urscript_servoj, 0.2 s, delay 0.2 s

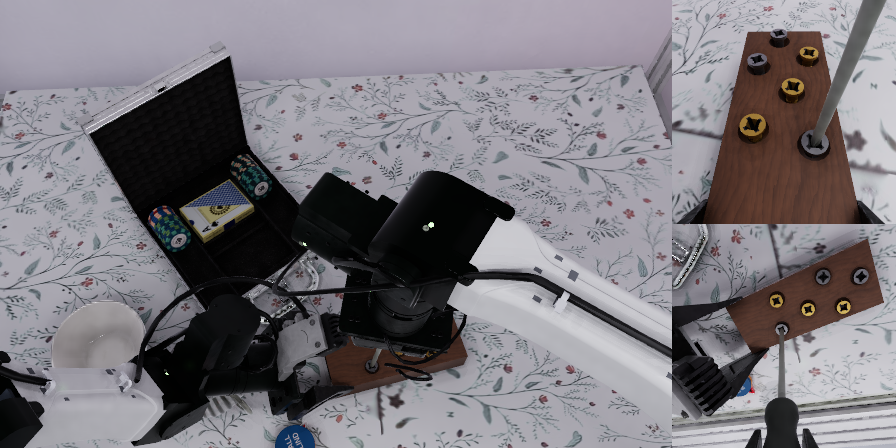R joints 55 119 122 -88 -1 66, 235 -62 192, 5 7 -100, -20 -98 -8, 23. L joints -50 116 49 34 25 15, 258 -8 36, 18 -85 -49, -98 -21 0, 72. Camera 17 -18 811, 50 1 -87, -3 -100 -2
servoj([0.9526, 2.0723, 2.1344, -1.5391, -0.0140, 1.1534]) # right
rq_move(194) # right
servoj([-0.8651, 2.0331, 0.8523, 0.6011, 0.4288, 0.2604]) # left
rq_move(61) # left

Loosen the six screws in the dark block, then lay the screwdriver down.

servoj([0.9411, 2.0513, 2.0595, -1.4841, -0.0065, 0.0771]) # right
rq_move(255) # right
rq_move(171) # left
